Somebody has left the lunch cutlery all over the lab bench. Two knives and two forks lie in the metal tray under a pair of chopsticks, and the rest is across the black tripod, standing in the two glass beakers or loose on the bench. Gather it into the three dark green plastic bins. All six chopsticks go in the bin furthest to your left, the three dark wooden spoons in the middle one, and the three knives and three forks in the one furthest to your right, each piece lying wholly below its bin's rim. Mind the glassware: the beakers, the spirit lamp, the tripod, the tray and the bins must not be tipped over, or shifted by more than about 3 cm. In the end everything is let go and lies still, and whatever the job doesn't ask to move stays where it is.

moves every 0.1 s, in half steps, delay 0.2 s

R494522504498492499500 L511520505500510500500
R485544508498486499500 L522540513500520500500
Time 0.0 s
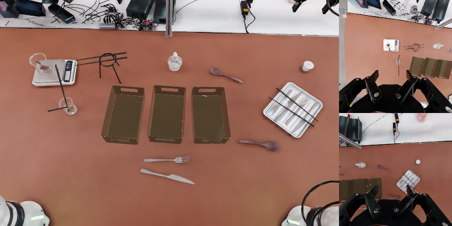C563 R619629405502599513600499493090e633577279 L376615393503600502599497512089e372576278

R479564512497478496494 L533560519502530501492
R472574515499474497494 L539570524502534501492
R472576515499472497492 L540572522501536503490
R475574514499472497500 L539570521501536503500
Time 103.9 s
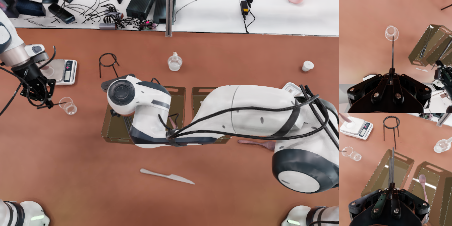C563 R464713356489594534593498536004e577616290 L395693352527586456594486530006e373576278

R478586509
R481576511
R480562508
R480550508
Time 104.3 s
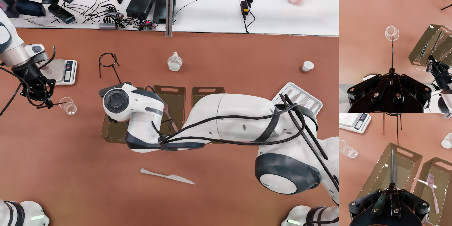C563 R462725356491594533594497535004e573625291 L395693352527586456594486530006e373576278

R481538506
R482532505
R482526505
R484524505
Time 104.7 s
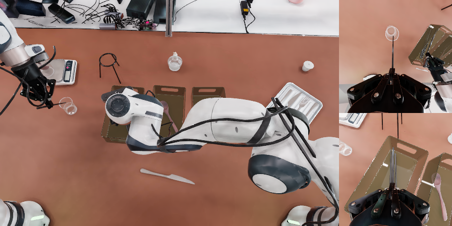C563 R461732356491594532594497535004e572629291 L395693352527586456594486530006e373576278

R484524505
R486524506
R487524505
R487520505
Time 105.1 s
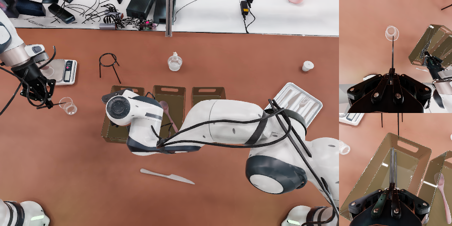C563 R461735356491594533594497535004e571631291 L395693352527586456594486530006e373576278

R485514504
R485510504
R485506504
R487506505
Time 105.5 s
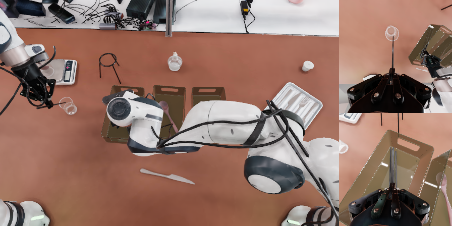C563 R461736356491594533594497535004e571632292 L395693352527586456594486530006e373576278

R487506505
R489506504
R492506503
R495504502
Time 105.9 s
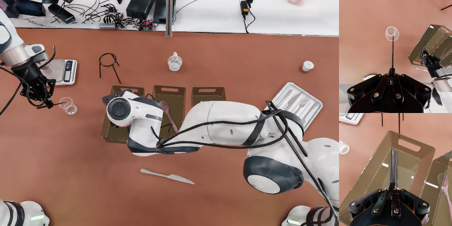C563 R460737357490594533594498535004e570633292 L395693352527586456594486530006e373576278

R496502500
R496502500
R496502500
hold
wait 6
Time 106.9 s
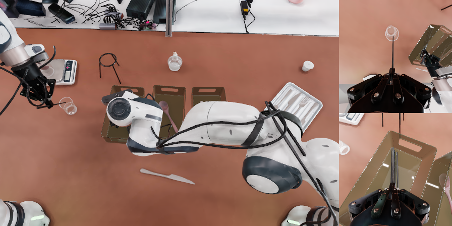C563 R459737357489594533594499535004e570634292 L395693352527586456594486530006e373576278

hold
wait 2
R501500498500500500516
R501500498500500500516
R501500498500502500515
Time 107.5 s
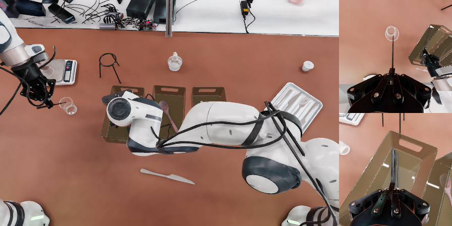C563 R459737357489594533594499535005e570634292 L395693352527586456594486530006e373576278

R503500499500502500505
hold
hold
hold
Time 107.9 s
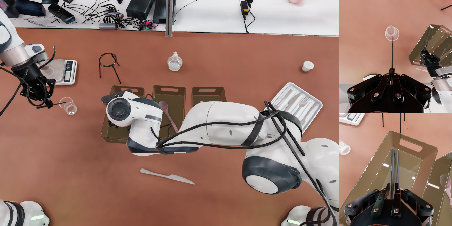C563 R459737357489594533594499535020e570634292 L395693352527586456594486530006e373576278

hold
hold
hold
hold
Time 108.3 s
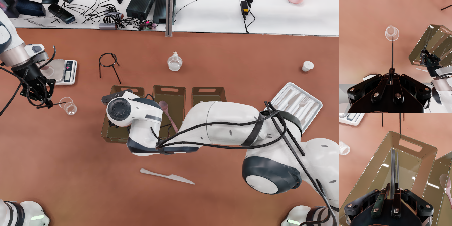C563 R459737357489594533594499535020e570634292 L395693352527586456594486530006e373576278

R501476498
R501454498
R501430498
R504416496
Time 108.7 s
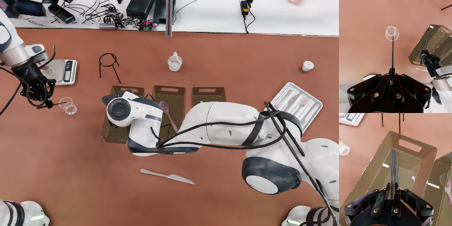C563 R459736357488594533594499534020e570633291 L395693352527586456594486530006e373576278

R511410492
R517412488496498494500
R525424477494492490500
R535434466492488489500
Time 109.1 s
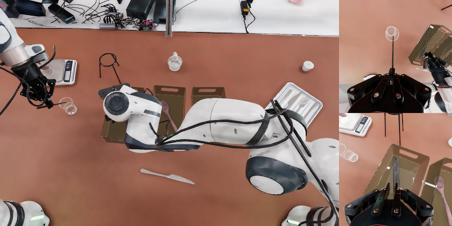C563 R457724359486593535594501533020e571629291 L395693352527586456594486530006e373576278

R548458448491480487500
R561476434490474484500
R573488425489470481500
R577492420487468480500
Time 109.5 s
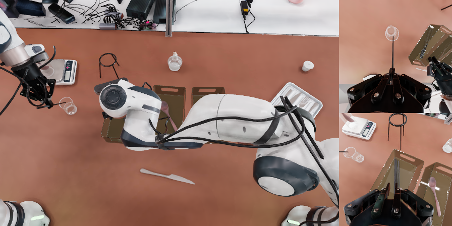C563 R458717355487593533592499539020e573622289 L395693352527586456594486530006e373576278

R578490418488466483500
R578488418488466483500
R578488418489464486500
R577488417489464486500
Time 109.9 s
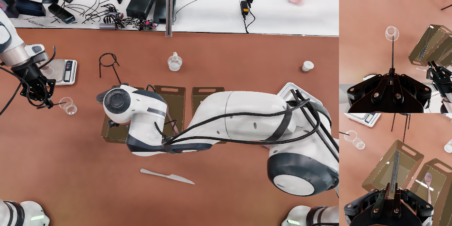C563 R466717346491596528586494551020e578614289 L395693352527586456594486530006e373576278

R577488417488464488505
R576488419488464488505
R573490420490464488505
R573492420489464490500
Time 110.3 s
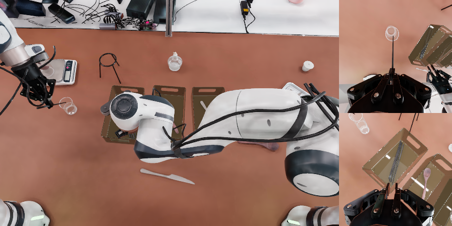C563 R473717336493597522577491564025e582607288 L395693352527586456594486530006e373576278

R572494422489464490500
R572496422491464491500
R571500424491464491500
R570504425490464493500
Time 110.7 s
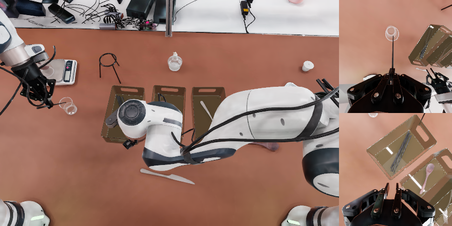C563 R480718327495599516566491575026e587601286 L395693352527586456594486530006e373576278

R568506426490464493500
R567508428492464494500
R566510430492464494500
R564512429492466494500
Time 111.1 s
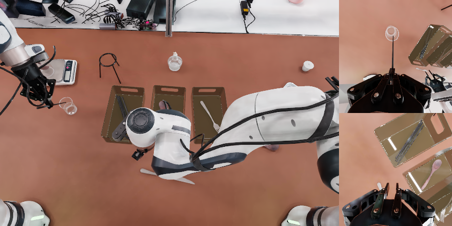C563 R487722317497599511553492584026e590597286 L395693352527586456594486530006e373576278

R564512429491466496505
R561510434491466496505
R549502451493474496500
R545498458495476497500
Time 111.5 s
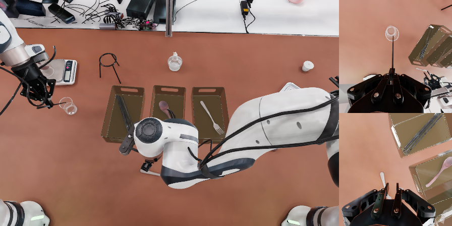C563 R494726308498600506540495591031e593595285 L395693352527586456594486530006e373576278

R540496460496478500500
R537496460496478500500
R536494464496480500500
R531492469496482500500
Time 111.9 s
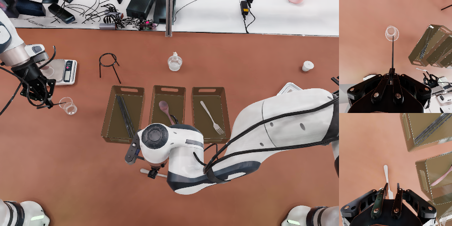C563 R499728303499600503532497595031e594594285 L395693352527586456594486530006e373576278

R529490474497484501500
R526490475498486499500
R524488478498486499500
R522488478497486501500
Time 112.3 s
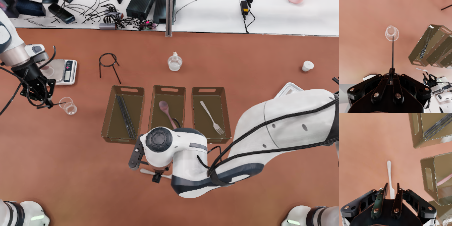C563 R501730300500600502527498596031e595593285 L395693352527586456594486530006e373576278

R522488478497486501500
R520488481499488502500
R518486487500492500500
R514484489500492500500
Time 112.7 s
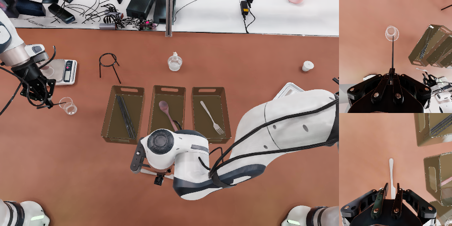C563 R502731298500600500524499597031e596593285 L395693352527586456594486530006e373576278

R513482491500492500500
R513482491500492500500
R513482491500494500500
R513482491500494500500
R513482491500494500500
R513484491500494500500
R513484491500494500500
R513484491500494500500
R513484491500494500500
R513484491500494500500
R512484493
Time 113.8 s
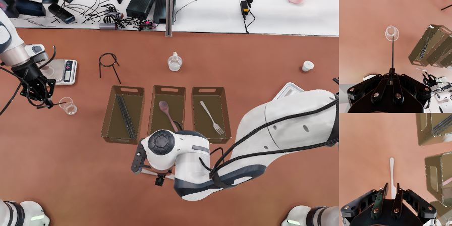C563 R503731298500600500523500597031e596592285 L395693352527586456594486530006e373576278

R511488496
R508492497
R503498499
hold
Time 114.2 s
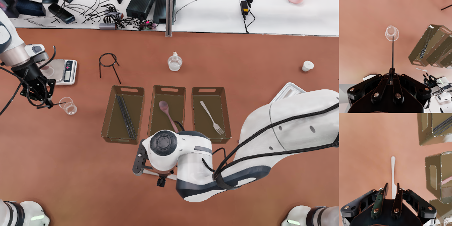C563 R504729297500600501521499598031e597591284 L395693352527586456594486530006e373576278

hold
R496502500
R496502500
R496502500
R496502500
R496502500
R496502500
R494520499499500502500
R490536497
R490550497500500504500
R487562498
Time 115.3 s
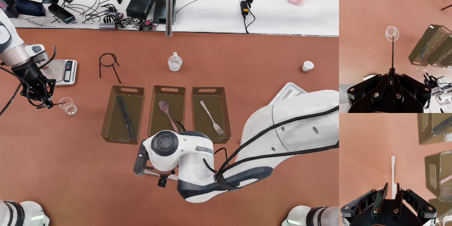C563 R505729296500600500521500598031e598591284 L395693352527586456594486530006e373576278

R490562502
R490556502
R489546504
R487540505
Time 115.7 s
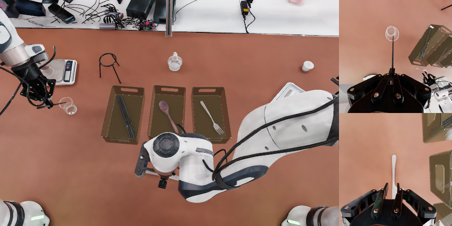C563 R505735296499600499520501598031e596593286 L395693352527586456594486530006e373576278

R486534506
R486532506
R486530506
R483530507
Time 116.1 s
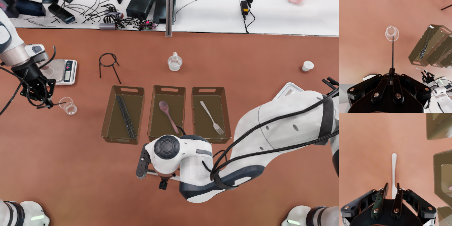C563 R505738295499600499520501598031e594595287 L395693352527586456594486530006e373576278

R483528507
R483528507
R483528507
R482528509
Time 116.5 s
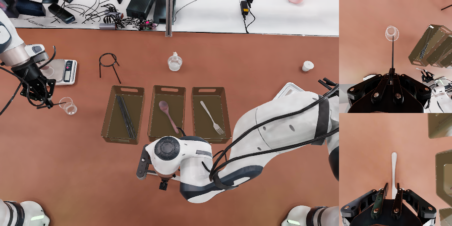C563 R506740295499600499520501598031e593596287 L395693352527586456594486530006e373576278

R482526509504502502469
R482522509504502502469
R482520509504502502472
R482518509504502502482
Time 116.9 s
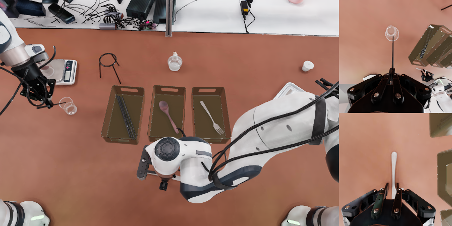C563 R506741295499600498520502598018e593596288 L395693352527586456594486530006e373576278

R483518507504502502490
R485518508504502502490
R485518508504502502490
R485518508
R485518508
R485518508
R486518506
